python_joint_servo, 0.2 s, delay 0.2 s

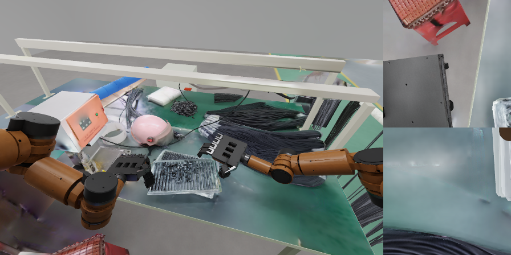R joints 148 -62 -10 56 -96 -40 -21, 636 -122 103, 15 3 -99, -93 -34 -15, 111, tips -83 -55 161, -147 -175 145, -124 -197 143, -38 -91 42, -19 -109 35. L joints -146 -76 3 99 16 -105 71, 543 209 102, -17 -25 -95, 78 55 -28, 71, tips -94 70 153, -116 142 157, -94 163 152, -37 90 43, -19 109 35. Torso joints 583. Base. Head 0 39. Camera 95 -1 787, 78 0 -63, 0 -100 0
right.servo_j([2.592, -1.085, -0.174, 0.980, -1.670, -0.699, -0.365])
right.gripper.move(0.111)
right.move_thumb(-0.083, -0.055, 0.161)
right.move_index(-0.147, -0.175, 0.145)
right.move_middle(-0.124, -0.197, 0.143)
right.move_ring(-0.038, -0.091, 0.042)
right.move_little(-0.019, -0.109, 0.035)
left.servo_j([-2.540, -1.324, 0.045, 1.724, 0.277, -1.825, 1.246])
left.gripper.move(0.071)
left.move_thumb(-0.094, 0.070, 0.153)
left.move_index(-0.116, 0.142, 0.157)
left.move_middle(-0.094, 0.163, 0.152)
left.move_ring(-0.037, 0.090, 0.043)
left.move_little(-0.019, 0.109, 0.035)
torso.move(0.583)
base.move(0.000, 0.000, 0.000)
head.move(0.000, 0.685)

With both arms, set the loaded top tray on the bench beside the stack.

right.gripper.move(0.110)
right.move_index(-0.147, -0.174, 0.146)
right.move_little(-0.019, -0.109, 0.034)
left.gripper.move(0.070)
left.move_thumb(-0.094, 0.070, 0.152)
left.move_index(-0.116, 0.142, 0.156)
left.move_middle(-0.093, 0.162, 0.152)
left.move_ring(-0.037, 0.091, 0.043)
left.move_little(-0.019, 0.110, 0.034)
base.move(-0.008, -0.018, -0.009)
